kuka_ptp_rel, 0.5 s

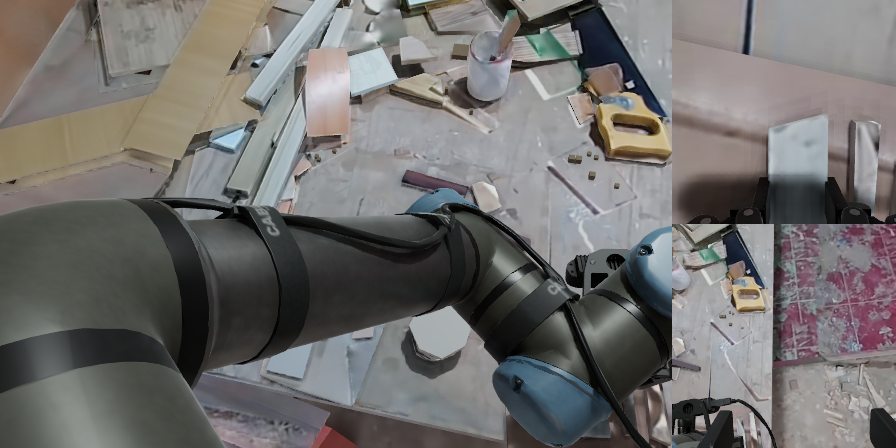R joints -72 -54 -111 -78 84 15, 372 -321 430, 47 2 -88, 1 -100 -2, 88. L joints -129 -110 -118 -44 89 -49, 306 -151 19, 0 0 -100, 17 -98 0, 38. Camera 77 -2 767, 44 23 -86, 25 -96 -13

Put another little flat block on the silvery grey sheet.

R: GRIP(87.6)
L: PTP_REL {A1 -0.01, A2 0.42, A3 0.17, A4 -0.41, A5 0.06, A6 -0.49}
L: GRIP(53.1)
